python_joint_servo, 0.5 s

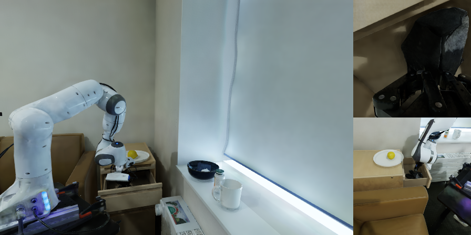R joints -5 62 26 -120 42 201 -71, 518 166 77, 25 18 -95, -53 85 3, 11. Camera -207 -846 709, 78 61 -13, 62 -79 0
arm.servo_j([-0.089, 1.082, 0.451, -2.087, 0.735, 3.514, -1.245])
arm.gripper.move(0.011)

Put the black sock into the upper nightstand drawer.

arm.servo_j([-0.085, 1.086, 0.446, -2.079, 0.728, 3.507, -1.231])
arm.gripper.move(0.000)
